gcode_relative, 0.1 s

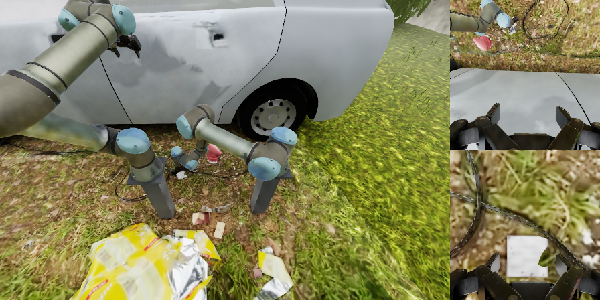R 302 250 21, 9 5 -99, 41 -91 -1, 88. L 377 376 900, 45 0 -89, 0 100 0, 88. Camera -562 -7 1248, 67 -7 -74, -7 -100 3

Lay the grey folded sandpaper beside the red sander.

T1 G91 G1 X0.2 Y0.0 Z-0.9
